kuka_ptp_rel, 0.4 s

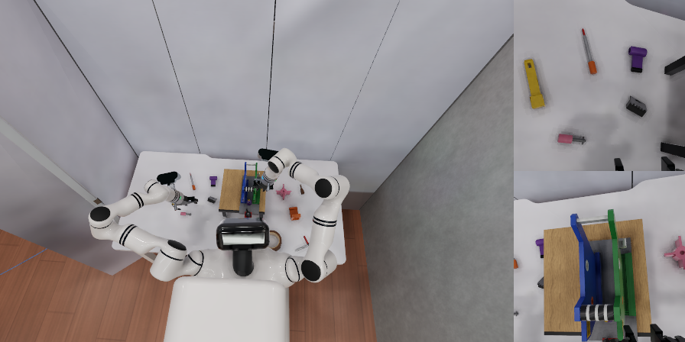R joints 118 60 -5 79 -39 55 51, 369 -40 309, 14 20 -97, -1 -98 -20, 22. L joints -34 -40 -46 -107 -92 50 133, 328 296 195, 25 -17 -95, 18 -96 21, 43. Camera -178 -48 1465, 48 2 -88, 6 -100 0

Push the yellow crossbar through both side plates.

R: PTP_REL {A1 -15.16, A2 -12.88, A3 6.16, A4 14.69, A5 4.93, A6 -6.94, A7 -14.92}
R: GRIP(21.5)
L: PTP_REL {A1 -0.95, A2 -7.43, A3 6.13, A4 15.75, A5 7.15, A6 1.17, A7 -1.12}
L: GRIP(43.7)
